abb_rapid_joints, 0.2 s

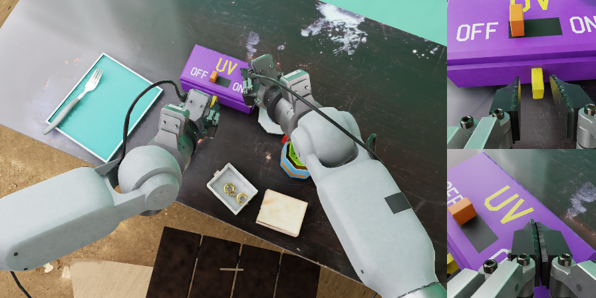R joints 11 80 -58 45 73 -24 -9, 776 109 67, 56 55 -62, 69 -72 0, 4. L joints -2 -49 53 -87 -96 18 -41, 699 159 40, 74 -8 -67, -10 -100 0, 24. Camera 368 34 863, 28 8 -96, 28 -96 0
T_ROB_R: MoveAbsJ [11.0,79.6,-57.7,45.4,73.0,-23.5,-9.0], vmax, fine, tool0;
T_ROB_R: g_MoveTo 4.4;
T_ROB_L: MoveAbsJ [-1.9,-49.2,53.4,-86.6,-96.4,17.9,-41.4], vmax, fine, tool0;
T_ROB_L: g_MoveTo 23.9;

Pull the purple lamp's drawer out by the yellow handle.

T_ROB_R: MoveAbsJ [10.6,79.6,-57.8,45.4,72.9,-23.5,-9.0], vmax, fine, tool0;
T_ROB_R: g_MoveTo 3.5;
T_ROB_L: MoveAbsJ [-1.4,-49.9,53.7,-85.4,-95.8,17.4,-40.7], vmax, fine, tool0;
T_ROB_L: g_MoveTo 23.5;
